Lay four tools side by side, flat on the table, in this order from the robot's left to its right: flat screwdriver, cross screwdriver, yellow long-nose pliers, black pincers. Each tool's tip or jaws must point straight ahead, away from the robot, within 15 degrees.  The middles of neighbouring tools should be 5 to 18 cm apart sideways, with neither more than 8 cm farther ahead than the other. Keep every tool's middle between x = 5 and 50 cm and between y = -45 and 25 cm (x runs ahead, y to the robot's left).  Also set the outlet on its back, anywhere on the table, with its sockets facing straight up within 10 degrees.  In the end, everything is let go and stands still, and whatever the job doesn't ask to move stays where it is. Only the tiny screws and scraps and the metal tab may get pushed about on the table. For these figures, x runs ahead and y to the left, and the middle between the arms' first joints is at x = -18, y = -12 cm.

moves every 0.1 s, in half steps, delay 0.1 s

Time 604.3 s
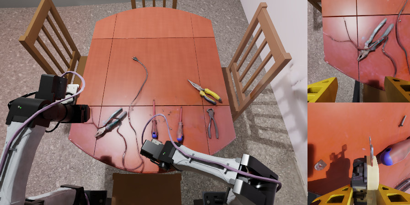C561 R517706302524586545530450581022 L425658327503592539600497500052

R535500520561504482500
R533510520557504484500
R529520518553504486500
R519520517541504491500
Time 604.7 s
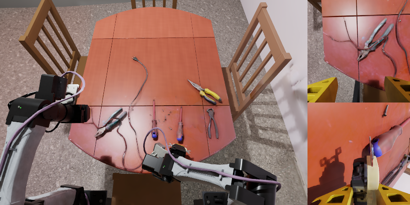C561 R522708302530571563525430567022 L425658327503592539600497500052

R513526517531504492500
R509526515522502495500
R507528513516502497500
R507528509512500495500
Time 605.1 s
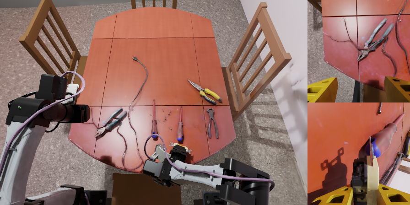C561 R523711304532565569525424560022 L425658327503592539600497500052

R506528506510500495500
R508522507510500495500
R510520505508500495500
R510518505508500495500
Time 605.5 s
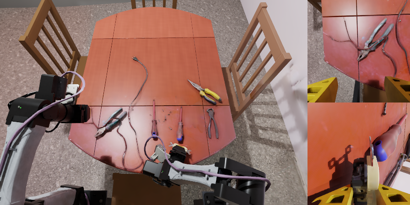C561 R523714304532565569526424560022 L425658327503592539600497500052

R512516505509500493500
R512514503509500493500
R514512503509500491500
R514512503509500491500
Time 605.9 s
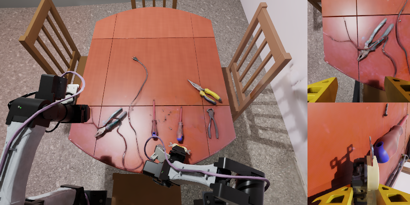C561 R522714304531565569526424560022 L425658327503592539600497500052

R514512503509500491500
R512510503507500492500
R506500504504500496514
R501492508504500500509
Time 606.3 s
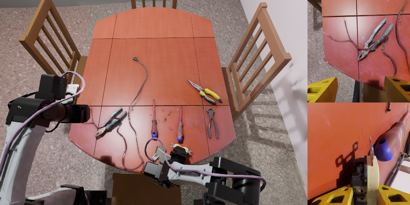C561 R524716304534562571523421557026 L425658327503592539600497500052

R502492506502500500505
R502494504
R500496502
hold
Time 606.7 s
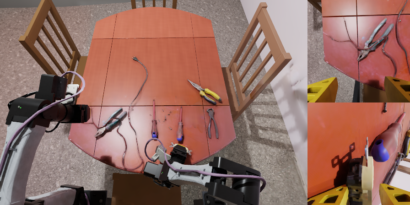C561 R524715305534561572523420556032 L425658327503592539600497500052

hold
hold
hold
hold
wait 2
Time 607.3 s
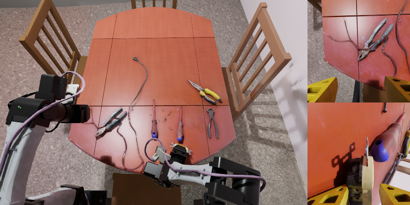C561 R524715305534561572522420556032 L425658327503592539600497500052

R495496492
R491496483
R488494469
R483492459
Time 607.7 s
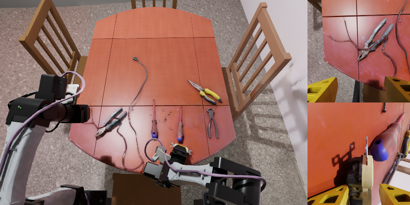C561 R523714304533560573522420556032 L425658327503592539600497500052

R483478457
R491466459496506500500
R507450480492508499500
R520436501488508503500
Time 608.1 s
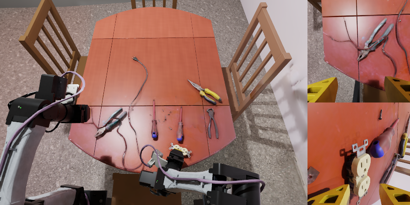C561 R519709299531560574523420556032 L425658327503592539600497500052

R534446532483508509514
R538464557479508513514
R540488567475504510508
R531508568473498512500
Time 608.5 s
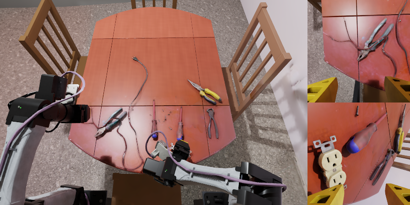C561 R525699307531566568534426557045 L425658327503592539600497500052

R523516568473494514500
R515514571475492520500
R511510573476492522500
R507508575478490527500
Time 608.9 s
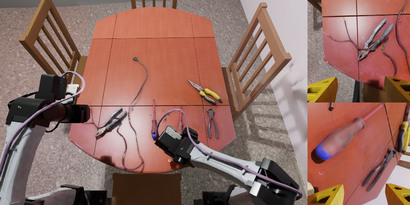C561 R534700319529575559541435563045 L425658327503592539600497500052

R503504578480490529500
R496498584482490531500
R494498590484490533500
R494506588484490531500
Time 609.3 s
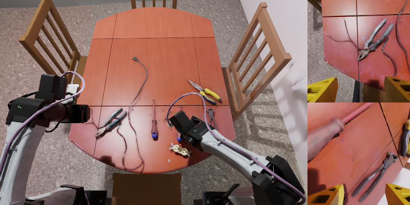C561 R540699331522583551549445567045 L425658327503592539600497500052

R498514586482490531500
R498514586482492533500
R498512586484492533500
R500514586484492533500
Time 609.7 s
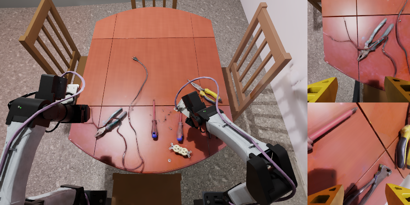C561 R545699345513588545557456570045 L425658327503592539600497500052

R503518580482492533500
R505520578480492533500
R507522577480494533500
R505522575480494533500
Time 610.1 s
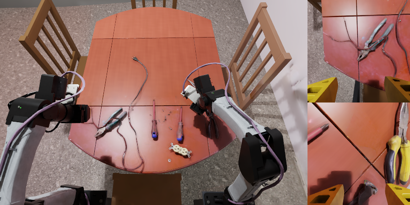C561 R550699359503592539563468570045 L425658327503592539600497500052

R505524573482494535500
R507528571482494535500
R508530567480496535500
R504530560482496533500
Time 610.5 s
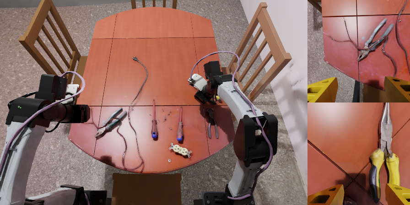C561 R556700373493594535568479571045 L425658327503592539600497500052

R492526534484494527500
R487526521484494525500
R487526519484494523500
R490526527486494523500
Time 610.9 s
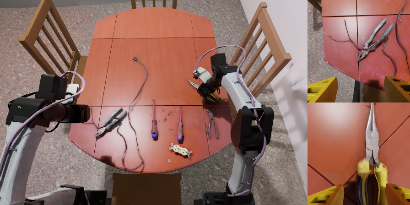C561 R557700380485594531569488571045 L425658327503592539600497500052

R496530526489496521500
R495530512487496519500
R489528509489496517500
R485526509491496517500
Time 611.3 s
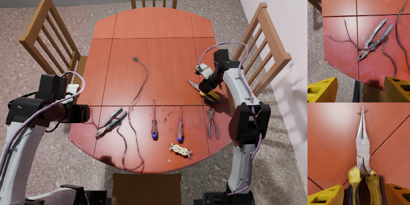C561 R560701384481594529570492571045 L425658327503592539600497500052

R485526511491496517500
R489528513491498517500
R493530516491498517500
R491530509491498515500
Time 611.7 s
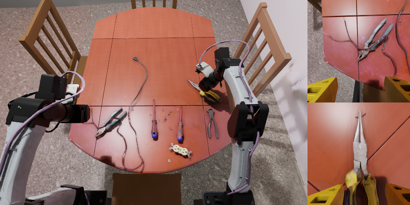C561 R560701387479594529571494571045 L425658327503592539600497500052

R488528503491496515500
R484526499491496513500
R482524499493496514500
R482526499495496514500
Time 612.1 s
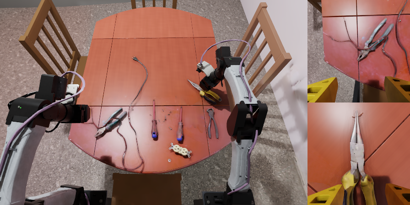C561 R561701387478594527571496571045 L425658327503592539600497500052

R484526499495496512500
R486526499495496510500
R490524499495498508500
R494512502
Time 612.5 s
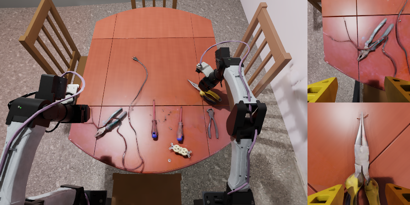C561 R559704387473593524570501572045 L425658327503592539600497500052

R498500502
R502494502
R502492502
R502494502
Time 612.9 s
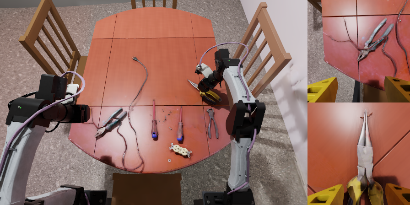C561 R559705387472593524570503572045 L425658327503592539600497500052

R502494502
R500494502
R502494502
R502494502
R502494502
R500494502
R493516510
R487538519
R483552521
R483568521
R485566515
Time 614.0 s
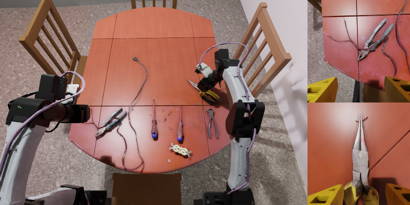C561 R559707389472592526570501572045 L425658327503592539600497500052

R483558511
R483544507
R486536505
R490532503
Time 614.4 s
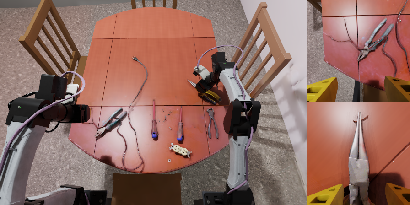C561 R557713391472592526569501572045 L425658327503592539600497500052

R490536499494502498500
R492536497492502497500
R492534495492500497500
R492526497494500498500
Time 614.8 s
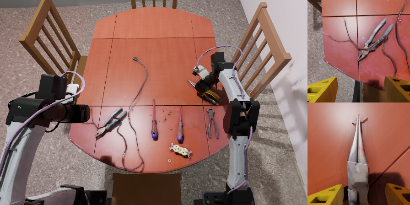C561 R557715392472592526570501572045 L425658327503592539600497500052

R492520497
R492516499496500498492
R494516498496500498492
R496512498496502498484
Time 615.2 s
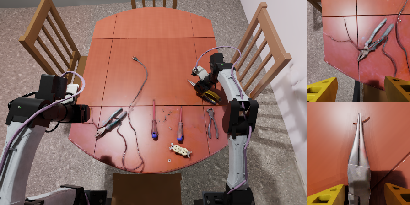C561 R556716392472593525569501572038 L425658327503592539600497500052

R500508496498502500484
R502502498498502500484
R504502498500502500484
R504502498500502500492
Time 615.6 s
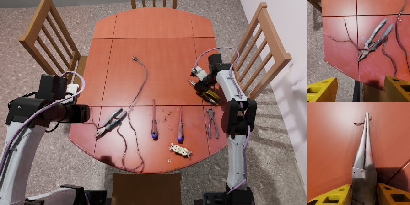C561 R555717392472593525570501572027 L425658327503592539600497500052

R504502498500500500492
R502486496500500500492
R502470494
R500444496
R502420498504500500490
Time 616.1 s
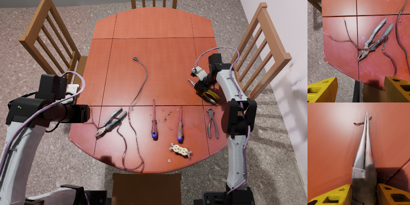C561 R555716391473593523570502572027 L425658327503592539600497500052

R500424504506500500490
R500446504506500500490
R500464498
R500472498
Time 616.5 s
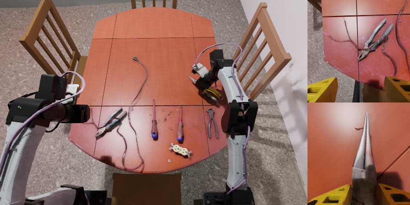C561 R556711391473593524570502571027 L425658327503592539600497500052

R500470504
R500470506506500500490
R500470506506500500490
R499472508508500501490
